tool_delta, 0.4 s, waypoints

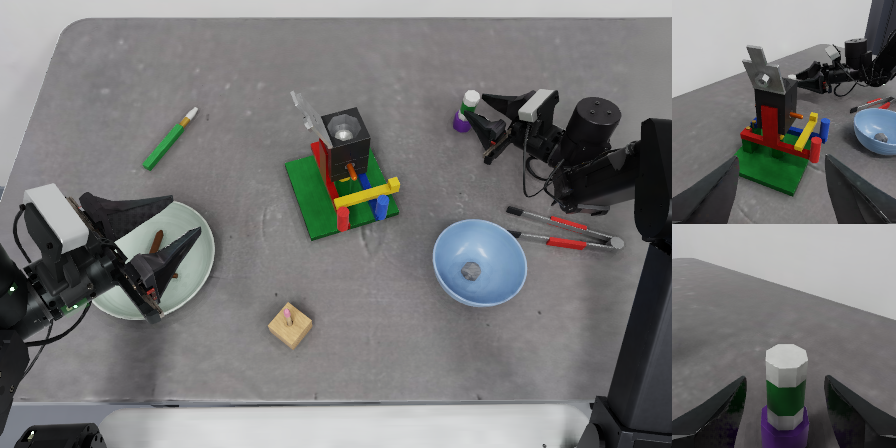R 246 650 562, -70 17 69, 70 -1 71, 46. L -167 463 246, 71 22 67, 68 -1 -73, 48. Camera 713, 0 89 46, 100 0 0

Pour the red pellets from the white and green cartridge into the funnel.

R496500503500499502501 L502508510500499500506
